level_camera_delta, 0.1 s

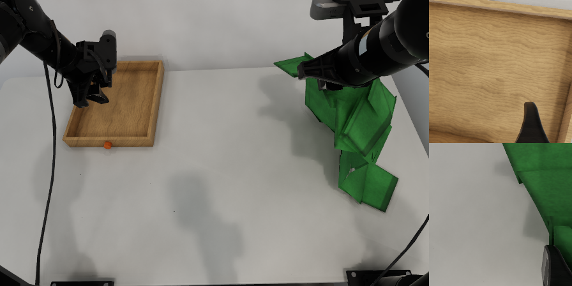R 172 338 303, -7 90 43, 99 2 11, 12. L -268 455 396, 14 98 17, 14 15 -98, 36. Camera 621, -3 87 49, 100 4 0

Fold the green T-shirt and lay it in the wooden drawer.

R501500501501500499488 L500500500500500500499
